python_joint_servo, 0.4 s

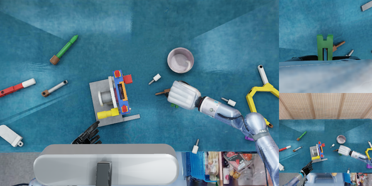R joints 24 -84 55 -74 -21 -39 -133, 399 -175 119, 4 6 -100, 24 97 7, 27, tips -16 94 115, -33 112 141, -35 76 91, -47 74 74, -61 70 60. L joints -11 -86 -16 -120 27 35 -63, 286 129 112, 88 -42 19, 22 1 -98, 44, tips 11 91 124, 30 123 148, 31 83 91, 43 84 73, 56 79 58. Camera 235 -33 1152, 16 0 -99, 1 -100 0
right.servo_j([0.411, -1.464, 0.960, -1.296, -0.359, -0.677, -2.315])
right.gripper.move(0.027)
right.move_thumb(-0.016, 0.094, 0.115)
right.move_index(-0.033, 0.112, 0.141)
right.move_middle(-0.035, 0.076, 0.091)
right.move_ring(-0.047, 0.074, 0.074)
right.move_little(-0.061, 0.070, 0.060)
left.servo_j([-0.193, -1.494, -0.286, -2.093, 0.477, 0.611, -1.095])
left.gripper.move(0.044)
left.move_thumb(0.011, 0.091, 0.124)
left.move_index(0.030, 0.123, 0.148)
left.move_middle(0.031, 0.083, 0.091)
left.move_ring(0.043, 0.084, 0.073)
left.move_little(0.056, 0.079, 0.058)

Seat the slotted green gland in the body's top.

right.servo_j([0.750, -1.350, 0.913, -1.330, -0.372, -0.706, -2.090])
right.gripper.move(0.000)
left.gripper.move(0.051)
